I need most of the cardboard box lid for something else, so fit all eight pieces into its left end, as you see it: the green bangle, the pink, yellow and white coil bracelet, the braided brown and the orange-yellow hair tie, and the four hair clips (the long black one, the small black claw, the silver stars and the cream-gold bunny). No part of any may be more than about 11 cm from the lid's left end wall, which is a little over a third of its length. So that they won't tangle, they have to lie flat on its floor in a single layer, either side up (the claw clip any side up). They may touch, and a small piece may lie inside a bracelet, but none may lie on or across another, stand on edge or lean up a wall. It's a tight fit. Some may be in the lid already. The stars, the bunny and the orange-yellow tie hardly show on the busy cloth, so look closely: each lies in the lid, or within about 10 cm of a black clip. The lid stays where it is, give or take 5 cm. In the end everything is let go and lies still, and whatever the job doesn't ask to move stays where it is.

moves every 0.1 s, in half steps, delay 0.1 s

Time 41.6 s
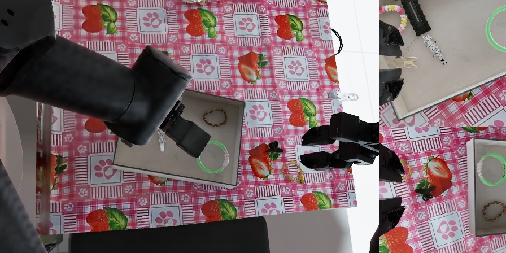C572 R617699286469595505516500599023e682577245 L519707295500600500445500416020e467579277

L499502516
L501502510
L499500504
hold
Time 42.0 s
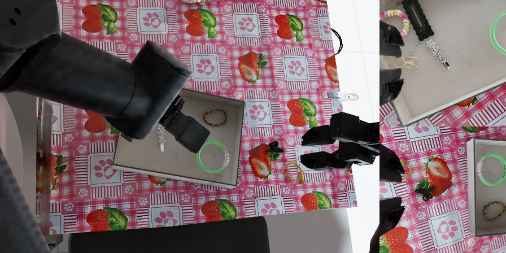C572 R617699286469595505516500599023e682577245 L518708297500600500444500417020e468579277

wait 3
L502500501
hold
L502504501
L499510502
L500514500
L501516498
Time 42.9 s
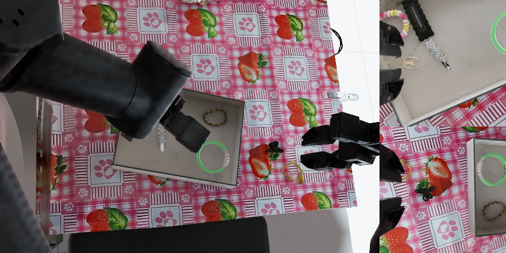C572 R617699286469595505516500599023e682577245 L518708298500600501444500417020e469580277

L501518498
L501516498
L501514498
L501512498
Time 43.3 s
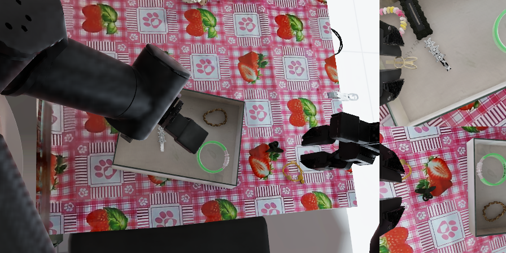C572 R617699286469595505516500599023e682577245 L519711298500600500444500417020e469582277

L501508498500498500514
L501504498500498500508
L501502498500500500505
hold
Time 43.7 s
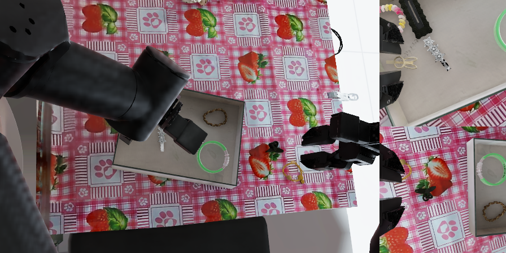C572 R617699286469595505516500599023e681577246 L518712297499600500444500417027e470582277

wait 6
R490510501500502500500 L500490500
R479518503 L500478500
R474532502500504500500 L497450501
R478538504 L492430502
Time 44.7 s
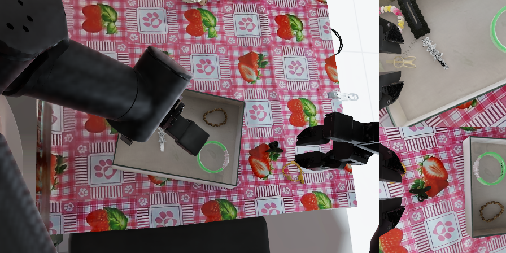C572 R614702286469595506517500599023e680579248 L519710296500600500444500417027e469580277

R482538502498504499500 L492426504
R486542503 L476448493501512498500
R488548504 L459464482501528498500
R496534499500502500477 L440480471499534502500
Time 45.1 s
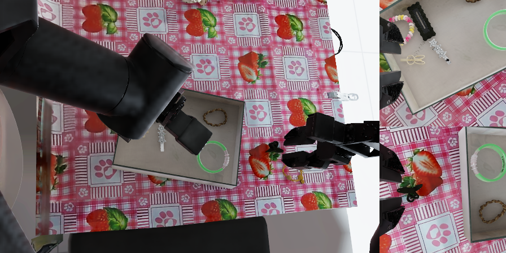C572 R609709287469595506519500598023e676584254 L516698295501600501438501421027e463571276

R502514497500502500477 L435484471499534502500
R504504498501500498484 L434488470501534503495e457464474
R504502498499500497490 L433488467502534501495e460466470
R504502498498500499490 L440488467500532500495
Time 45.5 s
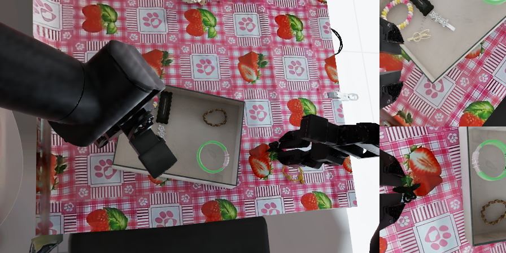C572 R609712288469595506519500598011e675586255 L505696289501600501420501440025e456563272

R504502498498500499490 L449490475499526502500
R504502498 L459490482501520503500
R504502498 L475494490500510500500
R504502498 L481494492500510500500
